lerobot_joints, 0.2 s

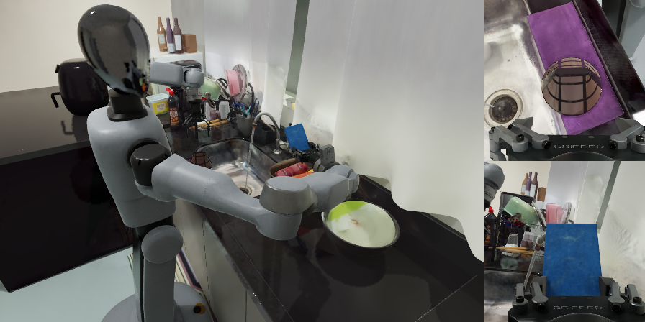R joints -154 -34 101 79 83 23 -51, 580 -110 244, 25 97 -7, 95 -24 18, 62. L joints 74 20 -26 -99 -39 -14 82, 332 374 126, -14 -39 -91, -94 35 -1, 101. Camera -102 -878 758, 41 76 -51, 88 -48 0
{"right_j1.pos": -154.3, "right_j2.pos": -34.1, "right_j3.pos": 101.3, "right_j4.pos": 79.1, "right_j5.pos": 83.0, "right_j6.pos": 22.5, "right_j7.pos": -51.4, "right_grip.pos": 61, "left_j1.pos": 74.5, "left_j2.pos": 19.6, "left_j3.pos": -26.4, "left_j4.pos": -99.1, "left_j5.pos": -38.9, "left_j6.pos": -14.1, "left_j7.pos": 82.4, "left_grip.pos": 99}

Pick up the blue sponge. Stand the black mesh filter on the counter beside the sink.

{"right_j1.pos": -154.3, "right_j2.pos": -34.1, "right_j3.pos": 101.3, "right_j4.pos": 79.1, "right_j5.pos": 83.0, "right_j6.pos": 22.5, "right_j7.pos": -51.4, "right_grip.pos": 59, "left_j1.pos": 73.7, "left_j2.pos": 19.5, "left_j3.pos": -25.2, "left_j4.pos": -102.9, "left_j5.pos": -38.2, "left_j6.pos": -11.0, "left_j7.pos": 79.7, "left_grip.pos": 100}
